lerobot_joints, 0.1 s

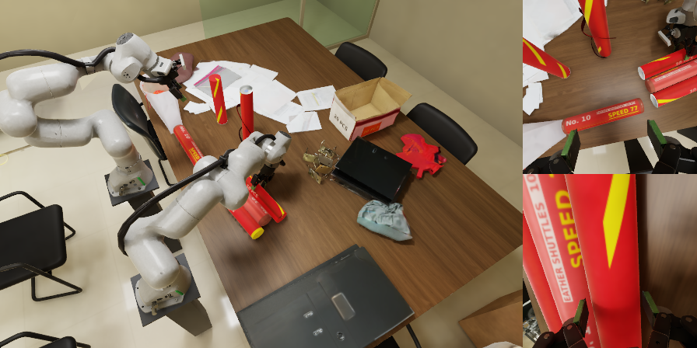R joints 14 66 17 -66 -9 100 -70, 539 -11 52, -50 -11 -86, 84 17 -51, 74. L joints 5 -61 8 -162 2 126 16, 344 366 476, 44 -2 -90, -8 -100 -1, 88. Camera 164 -780 1363, 27 52 -81, 89 -46 0
{"right_j1.pos": 14.0, "right_j2.pos": 65.6, "right_j3.pos": 17.2, "right_j4.pos": -65.9, "right_j5.pos": -8.6, "right_j6.pos": 99.6, "right_j7.pos": -70.4, "right_grip.pos": 84, "left_j1.pos": 5.3, "left_j2.pos": -61.3, "left_j3.pos": 8.4, "left_j4.pos": -161.8, "left_j5.pos": 1.6, "left_j6.pos": 126.5, "left_j7.pos": 16.2, "left_grip.pos": 100}

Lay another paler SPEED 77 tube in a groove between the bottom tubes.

{"right_j1.pos": 12.6, "right_j2.pos": 61.7, "right_j3.pos": 17.7, "right_j4.pos": -66.1, "right_j5.pos": -6.8, "right_j6.pos": 97.2, "right_j7.pos": -69.0, "right_grip.pos": 100, "left_j1.pos": 2.5, "left_j2.pos": -57.6, "left_j3.pos": 15.5, "left_j4.pos": -164.1, "left_j5.pos": 3.5, "left_j6.pos": 128.8, "left_j7.pos": 26.9, "left_grip.pos": 100}
